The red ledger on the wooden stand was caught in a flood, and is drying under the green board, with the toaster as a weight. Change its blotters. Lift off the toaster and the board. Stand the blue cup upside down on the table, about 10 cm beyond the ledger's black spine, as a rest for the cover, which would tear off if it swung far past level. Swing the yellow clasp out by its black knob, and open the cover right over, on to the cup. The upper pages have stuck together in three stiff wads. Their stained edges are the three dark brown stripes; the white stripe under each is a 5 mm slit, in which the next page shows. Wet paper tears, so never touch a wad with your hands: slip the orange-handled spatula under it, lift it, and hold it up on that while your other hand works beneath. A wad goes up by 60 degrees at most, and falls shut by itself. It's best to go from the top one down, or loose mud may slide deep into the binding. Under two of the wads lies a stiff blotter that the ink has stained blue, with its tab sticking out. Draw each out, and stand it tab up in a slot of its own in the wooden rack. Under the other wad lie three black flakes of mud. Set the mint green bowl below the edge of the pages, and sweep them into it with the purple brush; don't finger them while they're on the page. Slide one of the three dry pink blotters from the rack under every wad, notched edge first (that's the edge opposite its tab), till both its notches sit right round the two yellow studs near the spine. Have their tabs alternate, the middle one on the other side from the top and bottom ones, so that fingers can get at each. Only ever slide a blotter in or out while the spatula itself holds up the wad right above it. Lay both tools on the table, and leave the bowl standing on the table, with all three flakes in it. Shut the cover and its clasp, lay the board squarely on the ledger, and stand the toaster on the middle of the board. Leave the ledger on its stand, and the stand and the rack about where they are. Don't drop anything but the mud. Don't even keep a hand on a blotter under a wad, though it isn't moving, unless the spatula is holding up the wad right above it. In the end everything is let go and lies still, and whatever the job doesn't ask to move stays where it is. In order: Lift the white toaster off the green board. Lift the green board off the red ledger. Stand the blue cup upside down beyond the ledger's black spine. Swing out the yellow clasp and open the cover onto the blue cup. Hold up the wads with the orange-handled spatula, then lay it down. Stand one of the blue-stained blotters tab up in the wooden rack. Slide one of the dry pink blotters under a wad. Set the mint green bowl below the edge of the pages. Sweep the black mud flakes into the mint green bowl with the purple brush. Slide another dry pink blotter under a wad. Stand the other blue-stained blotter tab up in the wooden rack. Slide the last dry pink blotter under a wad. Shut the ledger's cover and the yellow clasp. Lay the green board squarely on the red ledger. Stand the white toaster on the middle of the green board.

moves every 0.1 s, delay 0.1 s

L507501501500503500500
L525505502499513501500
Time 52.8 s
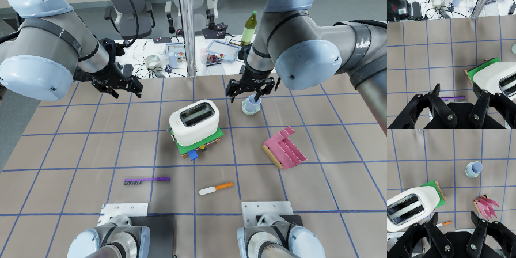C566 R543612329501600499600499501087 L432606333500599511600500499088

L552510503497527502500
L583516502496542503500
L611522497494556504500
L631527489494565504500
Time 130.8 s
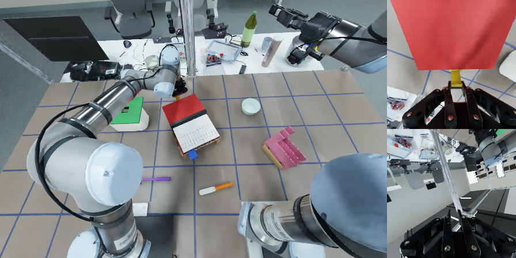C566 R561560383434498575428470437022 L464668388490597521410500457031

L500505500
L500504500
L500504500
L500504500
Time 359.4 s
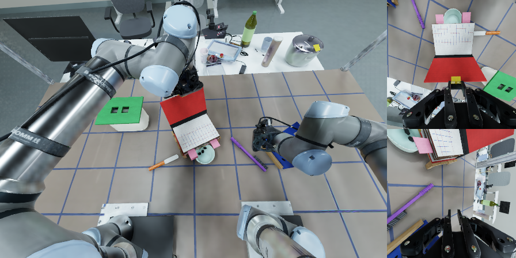C566 R571652319495574567495433574021 L483620349490597521410500457031

L511500477
L511501477
L511502476
L511502476
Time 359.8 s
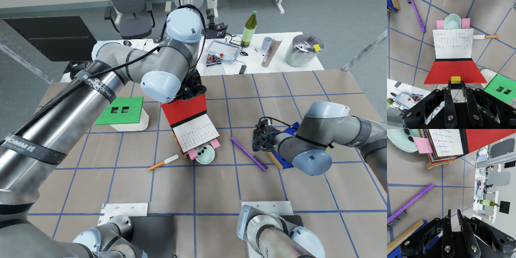C566 R571652319495574567495433574021 L485619345490597521410500457031

L511502476
L511502476
L510502478
L510503478
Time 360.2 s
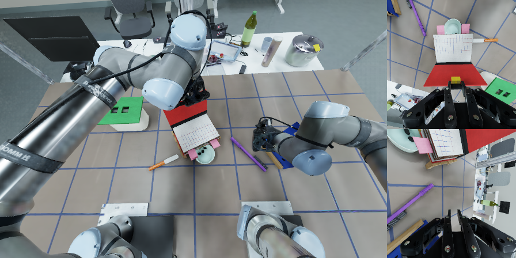C566 R571652319495574567495433574021 L487620339490597521410500457031

L510505478
L510506478
L511506477
L511507477
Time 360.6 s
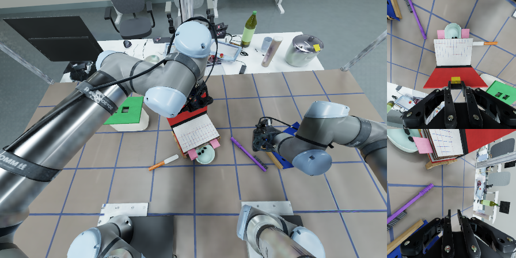C566 R571652319495574567495433574021 L490620334490597521410500457031

L511507477
L511507477
L510507478
L510508478
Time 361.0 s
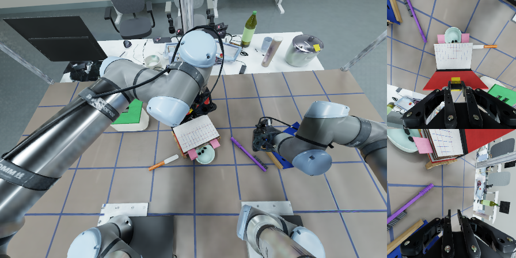C566 R571652319495574567495433574021 L492622329490597521410500457031

L510509479
L510510479
L510511479
L510512479
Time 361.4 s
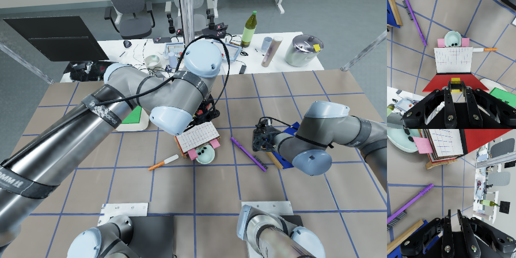C566 R571652319495574567495433574021 L494624324490597521410500457031

L510512479
L510512479
L509511480
L509512480
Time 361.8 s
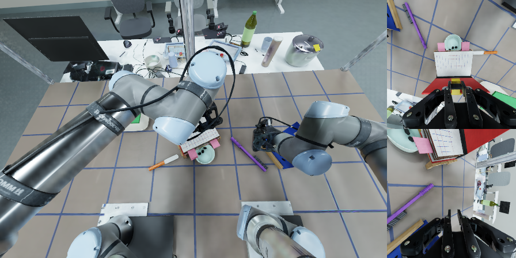C566 R571652319495574567495433574021 L497627320490597521410500457031

L508514481
L508515481
L508516481
L508516482
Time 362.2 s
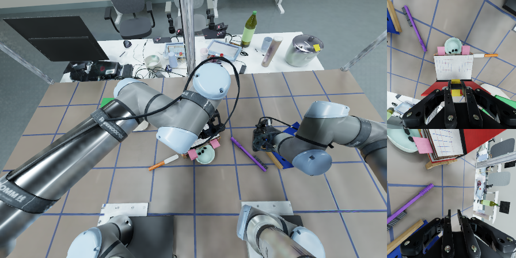C566 R571652319495574567495433574021 L499630315490597521410500457031

L508517482
L508517482
L508516483
L507517483
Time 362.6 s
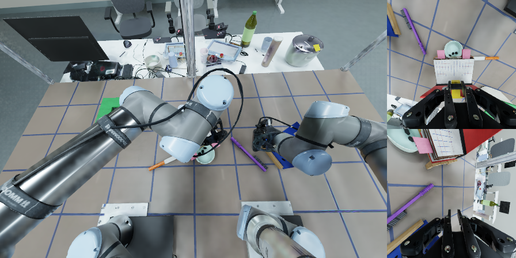C566 R571652319495574567495433574021 L500633311490597521410500457031

L507517484
L507518485
L507519485
L507520485
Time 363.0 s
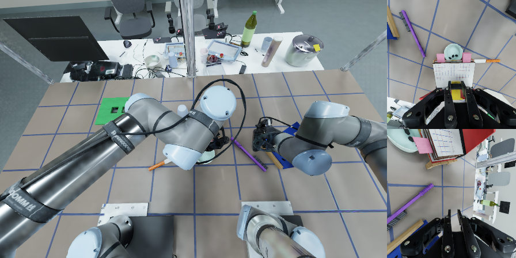C566 R571652319495574567495433574021 L502637308490597521410500457031

L507521485
L507521485
L506520486
L506521487
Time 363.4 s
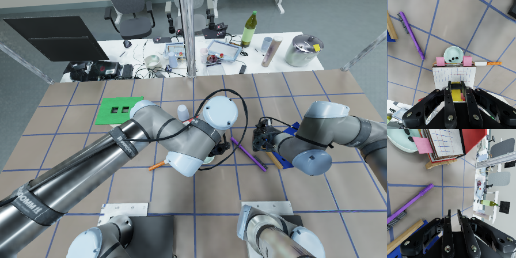C566 R571652319495574567495433574021 L504642305490597521410500457031

L506522487
L505523488
L505523488
L505524488
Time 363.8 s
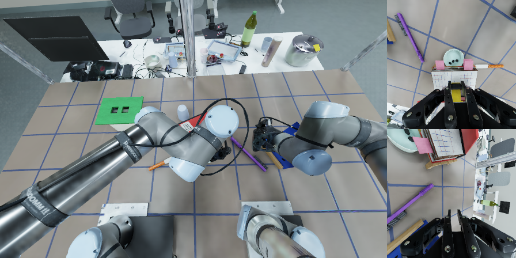C566 R571652319495574567495433574021 L505646302490597521410500457031

L505524488
L505524488
L505523488
L505523489
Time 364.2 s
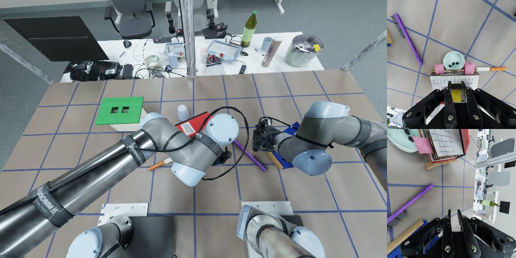C566 R571652319495574567495433574021 L506652299490597522410500457031

L504524490
L504525491
L504525491
L504526492
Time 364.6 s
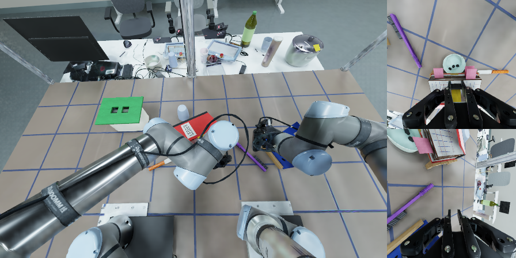C566 R571652319495574567495433574021 L507657297490597522410500457031

L504526492
L503526492
L503524492
L502524493
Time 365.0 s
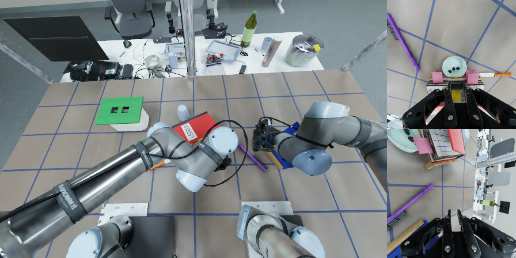C566 R571652319495574567495433574021 L508663296490597522410500457031

L502525495
L501526496
L501526497
L500526498
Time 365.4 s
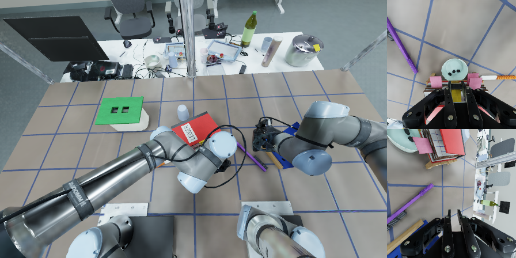C566 R571652319495574567495433574021 L508668295490597522410500457031

L500524498
L500523499
L500521499
L500519499
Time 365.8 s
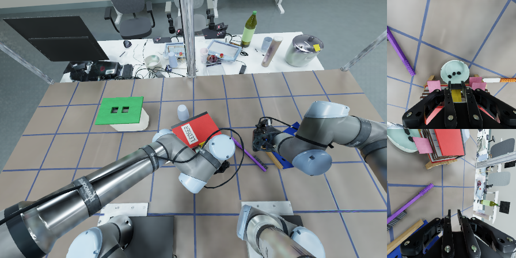C566 R571652319495574567495433574021 L508673295490597522410500457031

L500516499
L499513501
L498511502
L497509504
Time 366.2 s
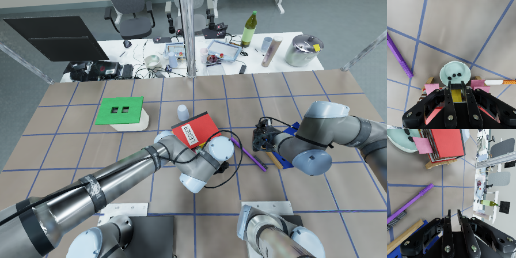C566 R571652319495574567495433574021 L508677295490597522410500457031

L497508505
L496507506
L497507506
L497506505
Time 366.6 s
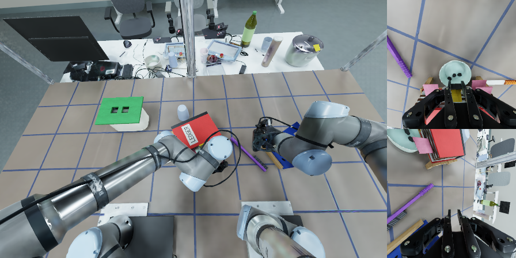C566 R571652319495574567495433574021 L508679296490597521410500457031

L497506504
L497506504
L498505503
L498505503
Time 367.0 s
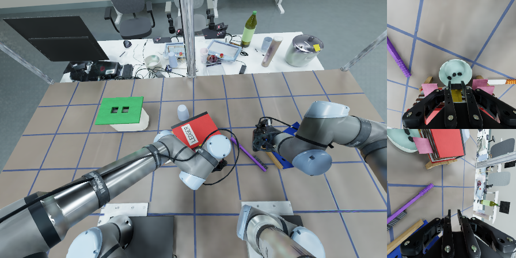C566 R571652319495574567495433574021 L507680298490597521410500457031

L498504503
L498504503
L498504502
L498504503
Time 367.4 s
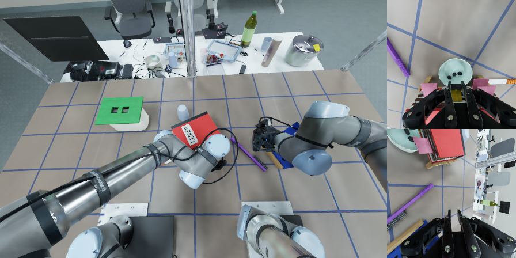C566 R571652319495574567495433574021 L507680298490597521410500457031

L498504502
L498504502
L498505502
L497505503
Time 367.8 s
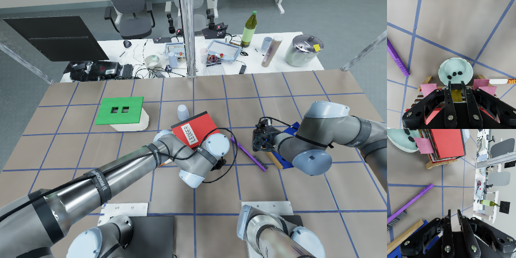C566 R571652319495574567495433574021 L506681299490597521410500457031

L497505503
L498504502
L498503501
L499502500
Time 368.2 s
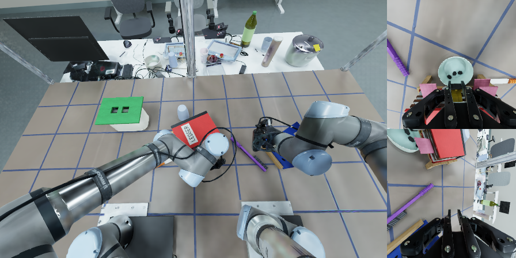C566 R571652319495574567495433574021 L506682300490597521410500457031

L499502500
L499502499
hold
hold
hold
L500501500
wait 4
L500501500500500500514
L500501500500500500506
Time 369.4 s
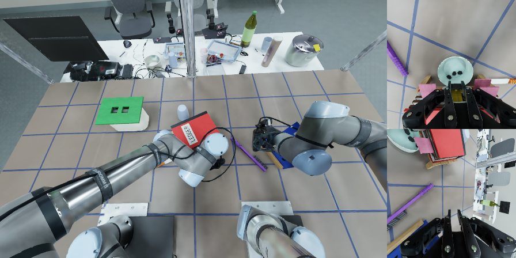C566 R571652319495574567495433574021 L506682300490597522410500457031

L500501500500500500506
L500501500500500500506
hold
hold
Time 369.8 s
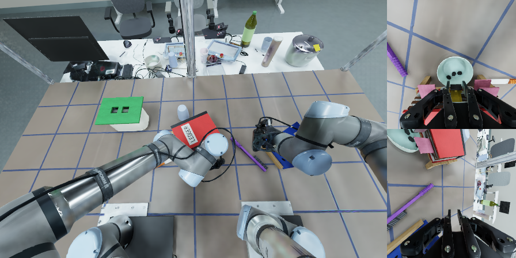C566 R571652319495574567495433574021 L505683300489597521410500457037

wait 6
L502480497
L504460493
L503441493
L503427494
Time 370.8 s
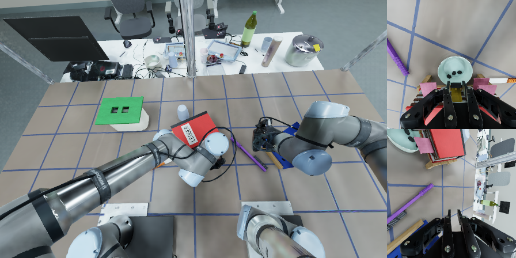C566 R571652319495574567495433574021 L506679300490597521410500457036

L502441496
L501458497
L500475498
L500487499
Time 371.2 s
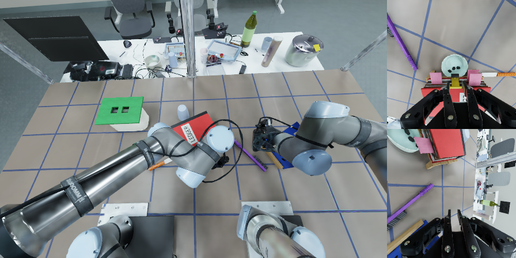C566 R571652319495574567495433574021 L506665299490597521410500457036

L500493499
L500496499
hold
hold
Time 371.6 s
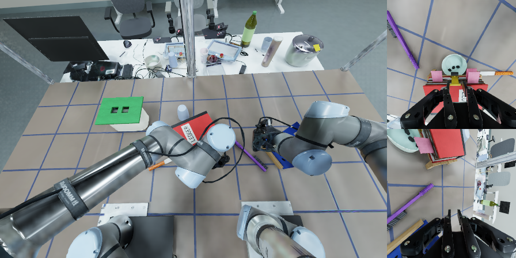C566 R571652319495574567495433574021 L506662298490597521410500457036

hold
L500502500
L500502501
L500502501
L500502500
L499503500
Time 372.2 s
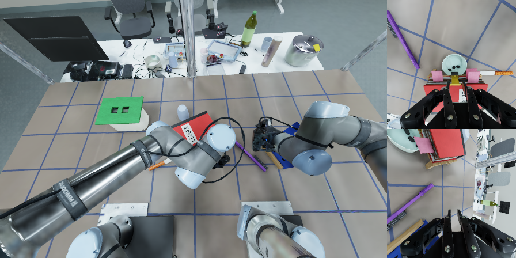C566 R571652319495574567495433574021 L507662298490597522410500457036

L499502500
hold
hold
L498500503
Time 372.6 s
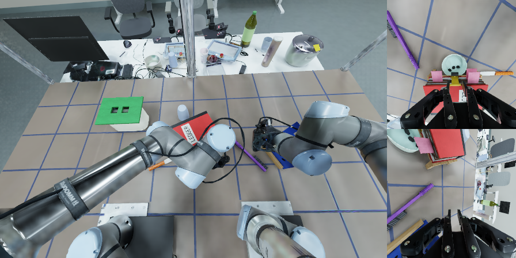C566 R571652319495574567495433574021 L506663299490597522410500457036

L492499510499501501500
L483498521498503501500
L472497534497504502500
L459494549495506502500
L445493561494507502500
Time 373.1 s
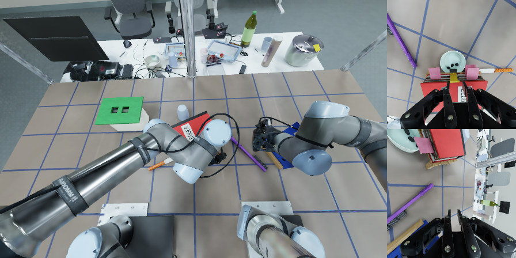C566 R571652319495574567495433574021 L503663303489597520409498459036

L430492571492508502500
L416491577491510501500
L402489581491511501500
L421491562493508500500
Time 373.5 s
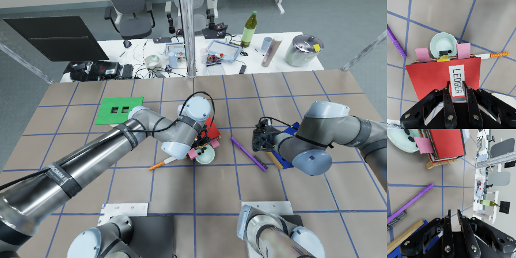C566 R571652319495574567495433574021 L487661319488598515406494465036

L412490562493509500500
L402490561493509499500
L386488562492511498500
L407490549494509498500
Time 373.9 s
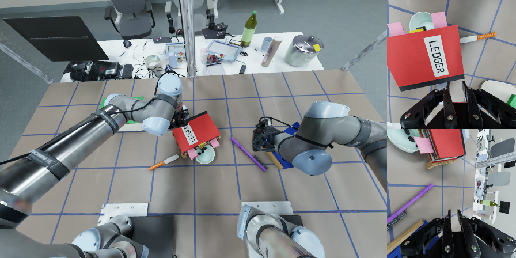C566 R571652319495574567495433574021 L465659335489599509404492473036

L398489546494510497500
L391489541494510497500
L379488539495511496500
L403490529496508497500
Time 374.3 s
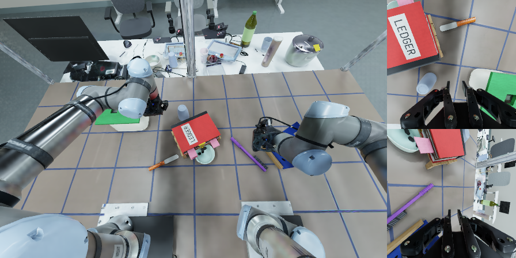C566 R571652319495574567495433574021 L440657347492600504402493482036

L399489524497508496500
L400489519497508496500
L396489515497508495500
L398489511498508495500
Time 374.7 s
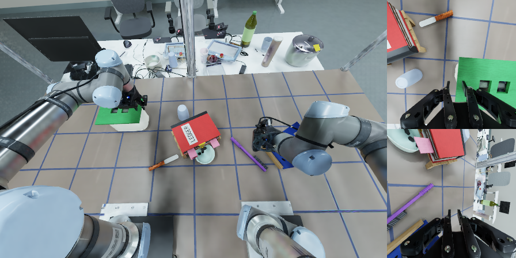C566 R571652319495574567495433574021 L415655353495600502401495489036

L408490507498508496500
L423491504499507497500
L444493502500505498500
L464494501500503498500
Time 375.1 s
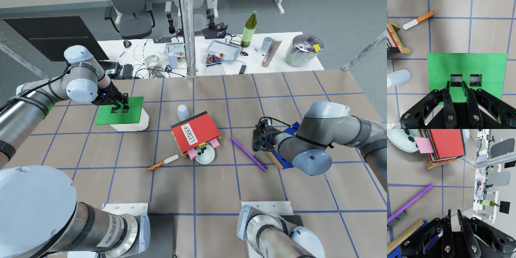C566 R571652319495574567495433574021 L393653355499600500400499496036

L479496500
L489497500
L495498500
L498498501
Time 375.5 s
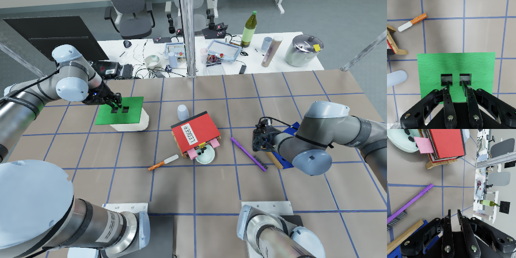C566 R571652319495574567495433574021 L386652355500600500400500497036

L499498501
L500498501
hold
hold
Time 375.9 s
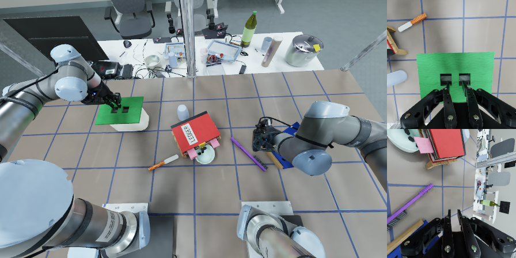C566 R571652319495574567495433574021 L385652355500600500400500498036

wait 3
L500506500500500500507
L500512500500500500507
L499518500500500500507
L500519499500500500507
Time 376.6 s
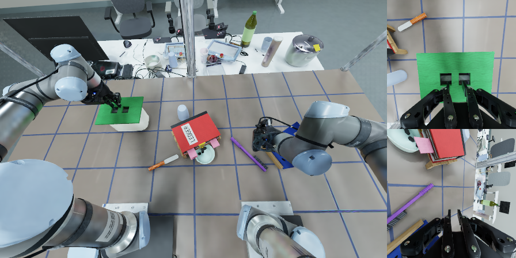C566 R571652319495574567495433574021 L385652356500600500400500498040

L500520499
L500520499
L500519499
L500517499
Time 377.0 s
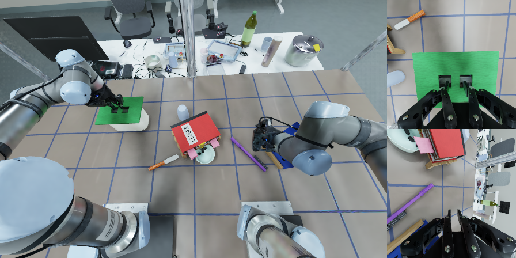C566 R571652319495574567495433574021 L385657356500600500400500498044

L500513499
L500510500
L500507500
L500505500
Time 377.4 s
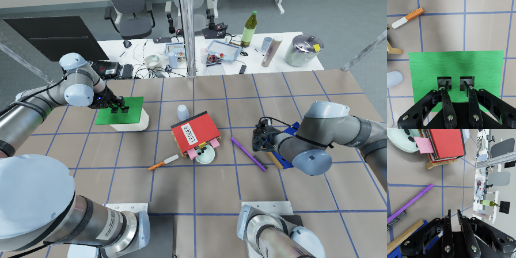C566 R571652319495574567495433574021 L385660356500600500400500498044

L500504499500500500460
L500503499500500500460
L500502499500500500460
hold
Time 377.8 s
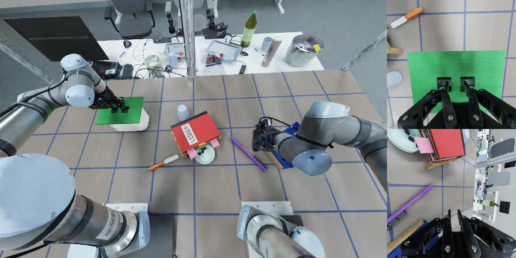C566 R571652319495574567495433574021 L385661356500600500400500498036

L500500500500500500472
L499500500499500500476
L499500500499500500476
L499500500499500500476
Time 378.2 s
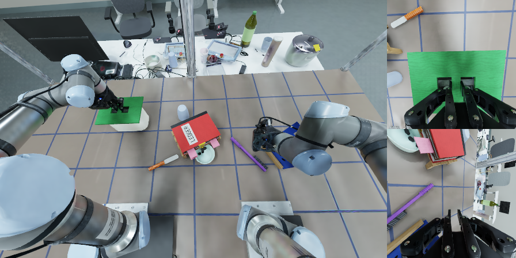C566 R571652319495574567495433574021 L385661356500600500400500498024

hold
hold
hold
hold
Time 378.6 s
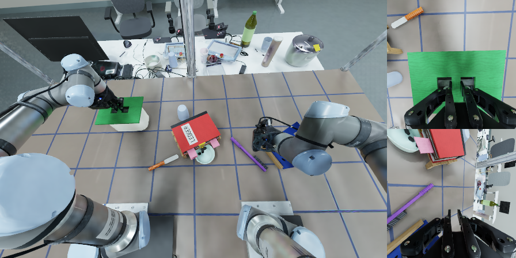C566 R571652319495574567495433574021 L385661356501600500400501498024

L504481498
L509463497
L525450493
L540441490
L536453490
L528467492
